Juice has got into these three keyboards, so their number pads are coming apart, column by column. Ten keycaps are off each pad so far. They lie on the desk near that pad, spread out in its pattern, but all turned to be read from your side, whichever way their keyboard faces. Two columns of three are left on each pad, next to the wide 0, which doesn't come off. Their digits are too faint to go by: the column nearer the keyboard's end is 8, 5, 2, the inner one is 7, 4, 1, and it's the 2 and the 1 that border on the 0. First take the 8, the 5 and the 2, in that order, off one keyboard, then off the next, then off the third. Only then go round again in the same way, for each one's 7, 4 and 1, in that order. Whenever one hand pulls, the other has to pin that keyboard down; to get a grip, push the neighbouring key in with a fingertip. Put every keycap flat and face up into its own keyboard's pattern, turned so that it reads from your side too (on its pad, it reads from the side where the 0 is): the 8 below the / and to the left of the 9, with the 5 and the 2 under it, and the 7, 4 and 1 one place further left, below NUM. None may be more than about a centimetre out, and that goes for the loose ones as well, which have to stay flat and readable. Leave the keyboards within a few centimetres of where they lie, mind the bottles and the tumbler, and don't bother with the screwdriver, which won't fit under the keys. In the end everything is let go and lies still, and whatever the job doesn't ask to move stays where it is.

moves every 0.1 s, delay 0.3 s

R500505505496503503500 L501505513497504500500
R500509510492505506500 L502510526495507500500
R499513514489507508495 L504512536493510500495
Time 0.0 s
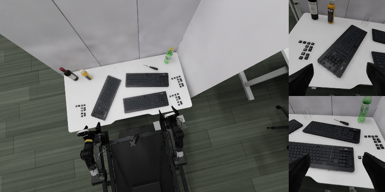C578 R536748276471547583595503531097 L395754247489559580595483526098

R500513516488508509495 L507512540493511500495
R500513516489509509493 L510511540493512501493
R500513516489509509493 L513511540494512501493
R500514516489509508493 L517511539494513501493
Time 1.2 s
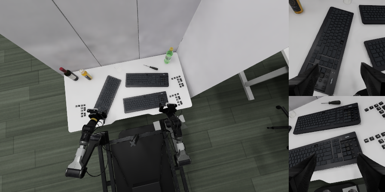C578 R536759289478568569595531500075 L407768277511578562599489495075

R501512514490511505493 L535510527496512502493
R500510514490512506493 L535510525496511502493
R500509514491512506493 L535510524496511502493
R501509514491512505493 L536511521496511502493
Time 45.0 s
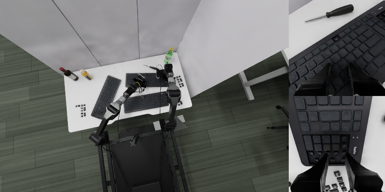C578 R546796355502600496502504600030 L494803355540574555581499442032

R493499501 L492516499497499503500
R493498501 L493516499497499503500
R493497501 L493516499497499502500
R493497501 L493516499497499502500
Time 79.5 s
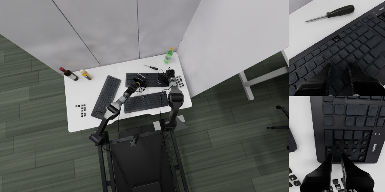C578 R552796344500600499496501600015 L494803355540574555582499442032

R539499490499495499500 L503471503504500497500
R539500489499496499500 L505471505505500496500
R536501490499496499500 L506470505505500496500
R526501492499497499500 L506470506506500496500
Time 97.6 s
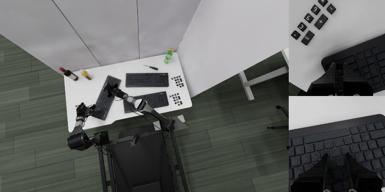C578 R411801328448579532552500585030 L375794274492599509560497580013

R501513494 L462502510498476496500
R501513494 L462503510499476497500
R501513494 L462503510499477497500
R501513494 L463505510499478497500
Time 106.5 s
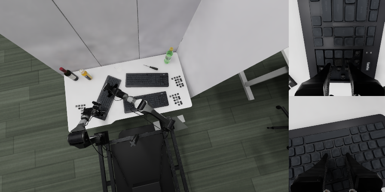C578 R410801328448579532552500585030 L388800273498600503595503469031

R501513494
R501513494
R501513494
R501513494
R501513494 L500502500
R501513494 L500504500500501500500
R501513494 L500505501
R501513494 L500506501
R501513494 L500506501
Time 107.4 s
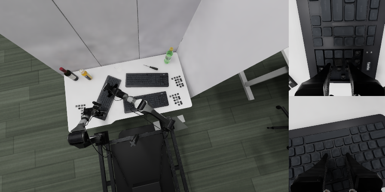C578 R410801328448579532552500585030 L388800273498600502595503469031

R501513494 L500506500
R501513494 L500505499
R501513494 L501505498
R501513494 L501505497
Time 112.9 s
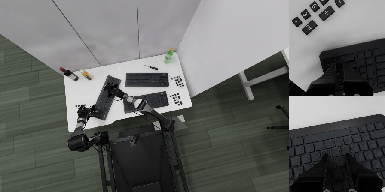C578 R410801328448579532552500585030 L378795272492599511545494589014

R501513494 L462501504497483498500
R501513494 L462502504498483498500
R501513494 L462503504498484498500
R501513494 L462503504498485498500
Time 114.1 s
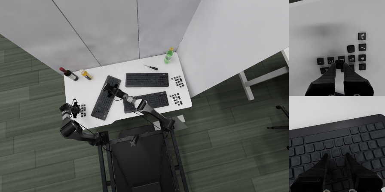C578 R410801328448579532552500585030 L346797276496600499493500600014

R501513494 L492505502
R501513494 L495506501
R501513494 L497508501
R501513494 L497509501
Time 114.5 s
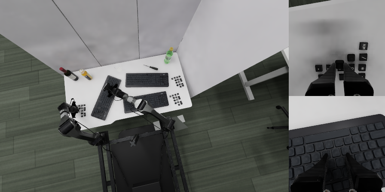C578 R410801328448579532552500585030 L343800276498600497488503599014

R501513494 L497509502
R501513494 L497507502
R501513494 L497505502
R501513494 L497504502
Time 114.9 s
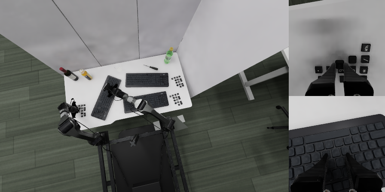C578 R410801328448579532552500585030 L343801276500600496488504599014

R501513494 L497504502
R501513494 L497503501
R501513494 L498501501
R501513494
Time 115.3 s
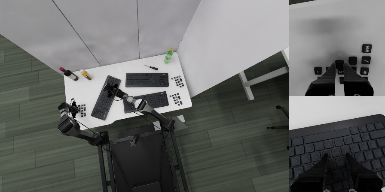C578 R410801328448579532552500585030 L343802276500600495487504599014

R501513494
R501513494
R501513494
R501513494
R501513494
R501512494
R501513494 L499502500
R501513494 L499505501
R501513494 L499506501
R501513494 L499506500
R501513494 L500504500
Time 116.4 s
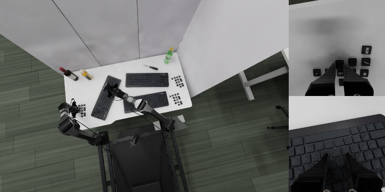C578 R410801328448579532552500585030 L342803276499600496487504599014

R501513494 L500504500
R501513494 L501503499
R501513494 L501503499
R501513494 L501502499500500500514
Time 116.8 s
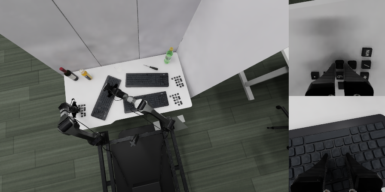C578 R410801328448579532552500585030 L342805276499600496487504599014

R501513494 L502502499
R501513494 L502502498500500500496
R501513494 L502501498499500500493
R501513494 L502501498
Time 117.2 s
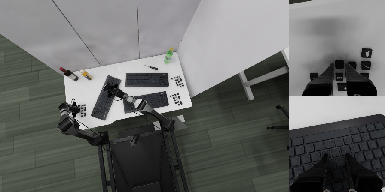C578 R410801328448579532552500585030 L341805277499600497487503599023

R501513494
R501513494
R501512494
R501513494 L501493500501500501500
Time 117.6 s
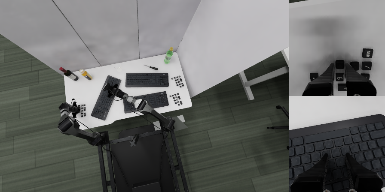C578 R410801328448579532552500585030 L342806276499600496487503599019

R501513494 L500486500503500502500
R501513494 L500477500505500504500
R501513494 L500470501506500506500
R501513494 L499478501503524505513
R501513494 L499488501500547503513
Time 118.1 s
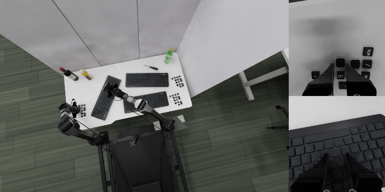C578 R410801328448579532552500585030 L342804276498600497486502599019

R501513494 L499496501497565503506
R501513494 L499497501496571503500
R501513494 L498497501497572503500
R501513494 L498496502497572503500
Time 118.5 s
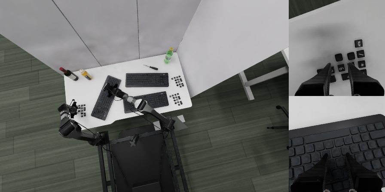C578 R410801328448579532552500585030 L342798276494600502516499599031

R501513494 L510492501499554503500
R501513494 L523488501501536503500
R501513494 L533488500502523502500
R501513494 L538491502501520501500
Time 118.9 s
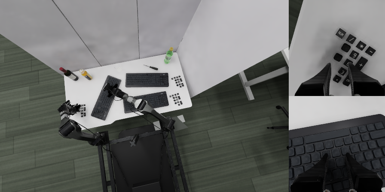C578 R410801328448579532552500585030 L340798276495600502582503558031

R501513494 L539495502501519500500
R501513494 L539496502501519500500
R501513494 L539497501501520501500
R501513494 L539497502501521501500
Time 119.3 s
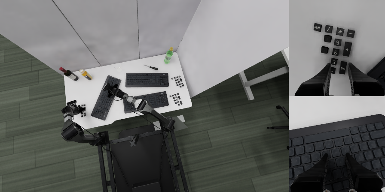C578 R410801328448579532552500585030 L351795275495600503595504532031

R501513494 L539498501501522501500
R501513494 L538499501501523501500
R501513494 L537500500500524501500
R501513494 L534501501500522501500
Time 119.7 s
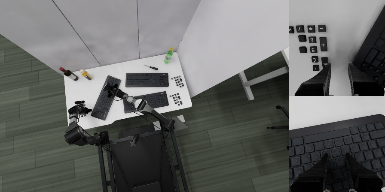C578 R410801328448579532552500585030 L364795275496600504599503510031

R501513494 L525500501500517501500
R501513494 L520502502500515501500
R501513494 L516503502500513500500
R501513494 L515503502500512500500
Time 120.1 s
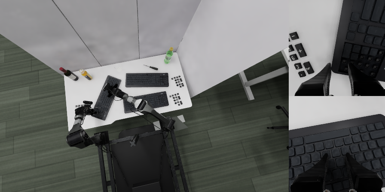C578 R410801328448579532552500585030 L376795274497600503599503487031

R501513494 L513503501499511500500
R501513494 L511503501499509500500
R501513494 L508503501499507500500
R501513494 L504505501500505500500
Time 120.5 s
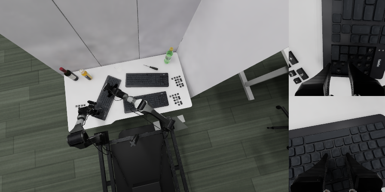C578 R410801328448579532552500585030 L381797275498600503597503474031

R501513494 L502508501500503500500
R501513494 L501509501
R501513494 L501509501
R501513494 L501506501
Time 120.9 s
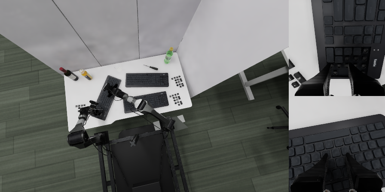C578 R410801328448579532552500585030 L384798275498600502595502469031

R501513494 L501503501
R501513494 L501501501
R501513494
R501513494
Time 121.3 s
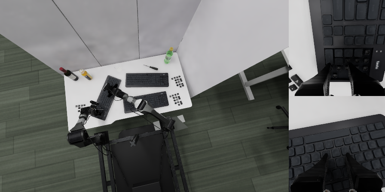C578 R410801328448579532552500585030 L384800275498600502595502469031

R501513494
R501513494
R501513494
R501513494
R501513494
R501513494
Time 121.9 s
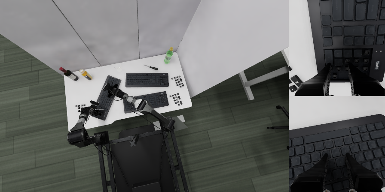C578 R410801328448579532552500585030 L384800275498600502595502468031

R501513494
R501513494
R501513494 L500502501
R501513494 L500504500
R501513494 L500506500
R501513494 L500506500
R501513494 L500506500
R501513494 L500506501
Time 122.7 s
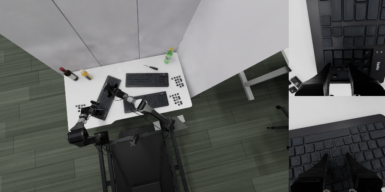C578 R410801328448579532552500585030 L384801275498600502594502467031

R501513494 L500506499
R501513494 L500505498
R501513494 L500505497
R501513494 L500505497
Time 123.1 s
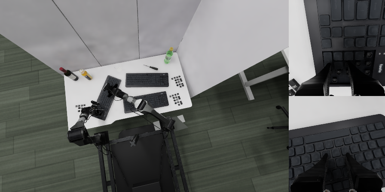C578 R410801328448579532552500585030 L384803275498600502594502467031

R501513494 L500504497
R501513494 L500504497
R501513494 L500504497
R501513494 L500504497
R501512494 L500504497500499500495
R501513494 L500504497499499500495
R501513494 L500504497499499500493
R501513494 L499504497500499500493
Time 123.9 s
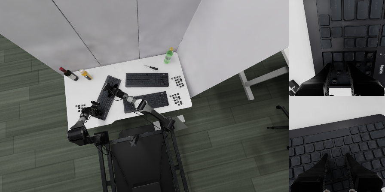C578 R410801328448579532552500585030 L384803275498600503594503467030

R501513494 L499504498500499500493
R501513494 L499504498499499500493
R501513494 L499504497499499500493
R501513494 L500504497499499500493
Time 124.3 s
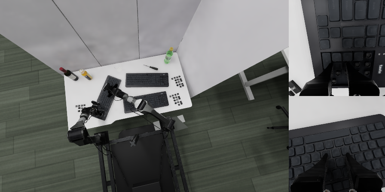C578 R410801328448579532552500585030 L384803275498600503594503466022

R501513494 L500504496499498499493
R501513494 L501504496499498499494
R501513494 L501503496498499499495
R501513494 L502503496498499499495
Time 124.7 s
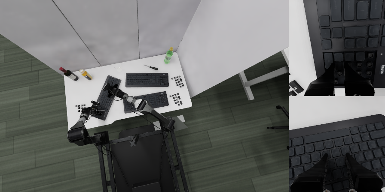C578 R410801328448579532552500585030 L384803275497600504594504466014

R501513494 L502503496498499499495
R501513494 L500496499500498500506
R501513494 L498488501502498500500
R501513494 L498485500504498500500
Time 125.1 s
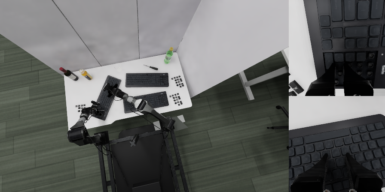C578 R410801328448579532552500585030 L384803275497600504594504466014

R501513494 L499482500505499501500
R501513494 L499485501504499501500
R501513494 L499489501503499500500
R501513494 L500493500
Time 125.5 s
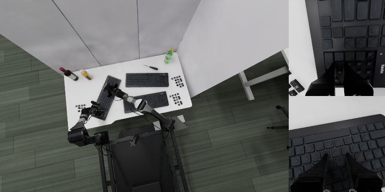C578 R410801328448579532552500585030 L383802276497600506594505466014

R501513494 L500494499
R501513494 L500494500
R501513494 L500494500
R501513494 L500495500
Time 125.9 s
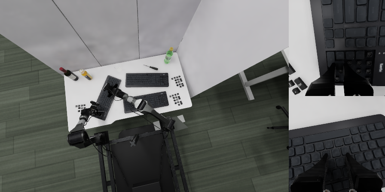C578 R410801328448579532552500585030 L383800276496600509594507466014

R501513494 L500497500
R501513494 L500498501
R501513494 L500498502
R501513494 L500499502
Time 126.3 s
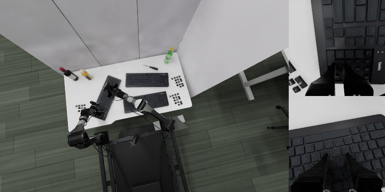C578 R410801328448579532552500585030 L383799275496600509594507467014

R501513494 L500499502
R501513494 L500499502
R501513494
R501513494
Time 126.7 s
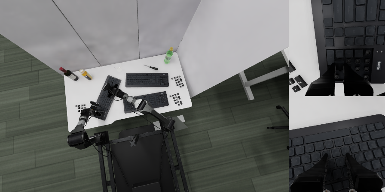C578 R410801328448579532552500585030 L383799275496600509594506467014

R501513494
R501513494
R499503495499500499500 L500493500503500501500
R497494496500500501500 L500486500506500502500
R497488496 L500489499506477499500
R498483495500499502500 L500496495505453494500
R498478496501499503500 L500502494503436491500
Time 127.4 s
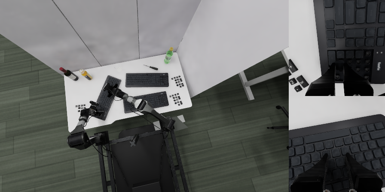C578 R410801328448579532552500585030 L383797277496599512594508467014

R498473495501499503500 L500503494503431490500
R497475497501500503500 L500503495503430490500
R496477499501500504500 L500503495503430490500
R496477500501500504500 L489503495501446493500
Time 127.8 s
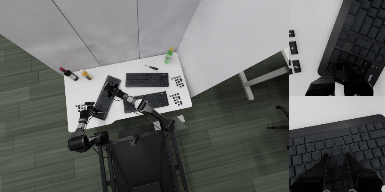C578 R411800327448579532552500585030 L383795276494598516598503518014

R496478500502500504500 L477503495498462496500
R496478500502500504500 L467502495497473497500
R495478501502500504500 L463502494496476498500
R495481501501500504500 L463503494496477497500
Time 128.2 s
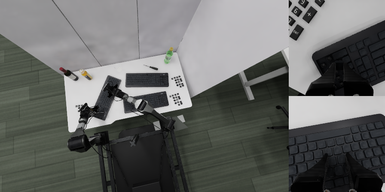C578 R411799327448579532552500585030 L382795274492599515562493578014

R496487501 L463503494496477497500
R497493501 L463503494496478497500
R498496501 L463503494496478497500
R498497501 L463504494497479497500
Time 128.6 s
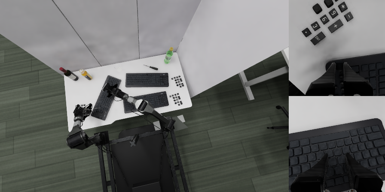C578 R411795327447578532552500585030 L370795273491599510539495592014

R498497501 L464505494497480497500
R499498501 L464508494497481496500
L468509495497483496500
L477508495497487497500
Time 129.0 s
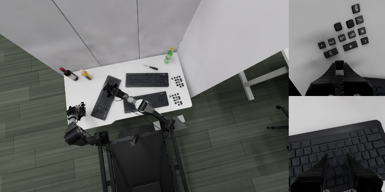C578 R410794327446578532552501585030 L358795272492600505515497599014

L483510496497489497500
L485511496497491497500
L486511496497492497500
L489510496497493497500
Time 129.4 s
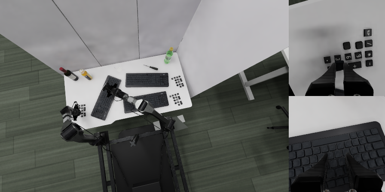C578 R410794327445577532552501585030 L348796271494600501498498600014

L491509497497494497500
L494507497498495497500
L497508497498497498500
L500510497
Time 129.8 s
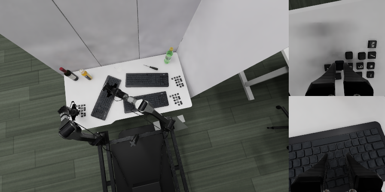C578 R410794327445577532552501585030 L343799271496600499490501600014

L501512498
L500512498
L500509498
L500507499
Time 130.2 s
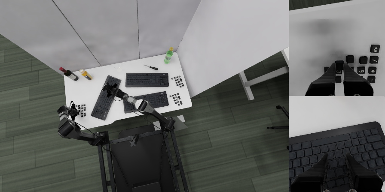C578 R410794327445577532552501585030 L342801270498600497488503599014

L500506499
L500505498
L500505499
L500505499
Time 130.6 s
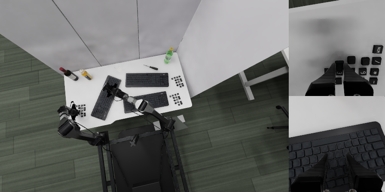C578 R410794327445577532552501585030 L343802270499600496488504599014

L501505498
L501503498
L501502499
hold
hold
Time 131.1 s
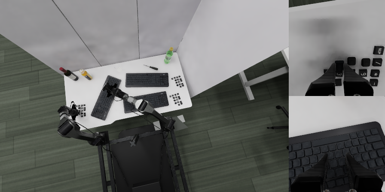C578 R410794327445577532552501585030 L343803270499600496487503599014

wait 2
L499501499
L499503498500501500500
L499505498
L499505499
L499505499
L499504499
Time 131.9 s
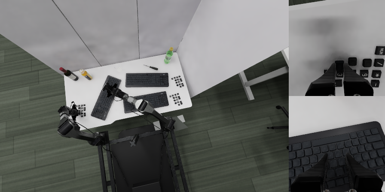C578 R410794327445577532552501585030 L343804270499600496486504599014

L499503499
L499502499
R508495498498503500500 L499501499500501500514
R516491497495506500500
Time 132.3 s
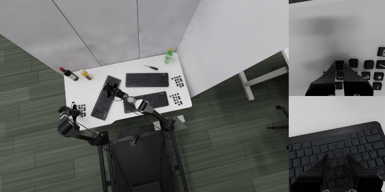C578 R410794327445577532552501585030 L343805269499600496486504599014

R521488496493509500500 L499494499502501502496
R523488497492510500500 L499487499503501503493
R527492497491511499500 L510479502504506504500
R530497497490512498500 L519473505504512504500
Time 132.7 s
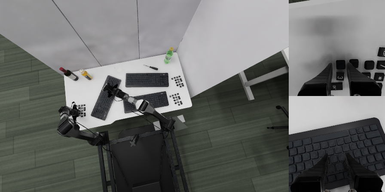C578 R413792325447579532555503584030 L343806269499600496487504599021

R531500496490512498500 L528473506504516504513
R531500496490512498500 L533474508503518504513
R531500496491513498500 L536479507502520503506
R531500496491513498500 L538483507501521502500
